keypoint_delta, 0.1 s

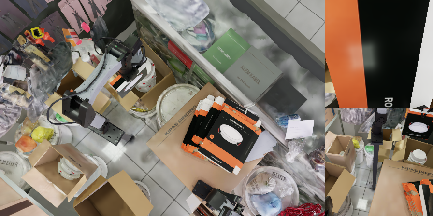R 175 904 -181, -75 46 48, 50 -7 86, 98. L -154 1065 337, -1 100 -2, 71 -1 -71, 43. Camera 1219, 0 98 17, 100 0 0

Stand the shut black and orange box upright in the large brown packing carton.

R500500500498501496502500504 L438530543476500543529499470
